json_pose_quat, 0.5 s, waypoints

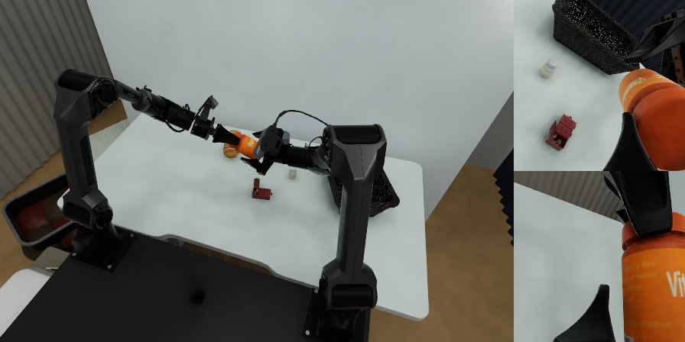R 365 23 227, 27 92 -30, 90 -12 42, 79. L 359 73 250, 20 -90 -39, -69 -41 60, 52. Camera -296 -210 846, 67 22 -72, 31 -95 1
{"right": {"position": [0.365, 0.023, 0.227], "rotation": [0.237, -0.517, -0.619, -0.542], "gripper": 0.079}, "left": {"position": [0.359, 0.073, 0.250], "rotation": [0.476, 0.789, -0.265, 0.284], "gripper": 0.052}}

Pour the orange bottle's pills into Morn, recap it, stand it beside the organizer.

{"right": {"position": [0.357, -0.029, 0.231], "rotation": [0.200, -0.542, -0.595, -0.558], "gripper": 0.080}, "left": {"position": [0.360, 0.075, 0.250], "rotation": [0.487, 0.799, -0.228, 0.270], "gripper": 0.042}}
